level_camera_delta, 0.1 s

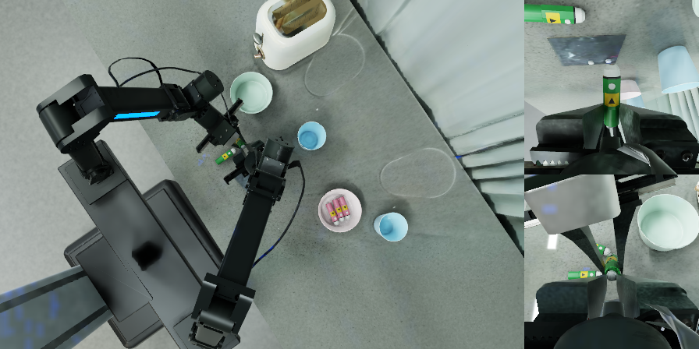R -45 984 129, -33 82 47, 82 0 57, 10. L -59 1007 147, 66 56 -50, 67 -14 73, 17. Camera 1131, 0 100 6, 100 0 0

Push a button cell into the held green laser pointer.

R496501502499500500490 L500500500500500500483
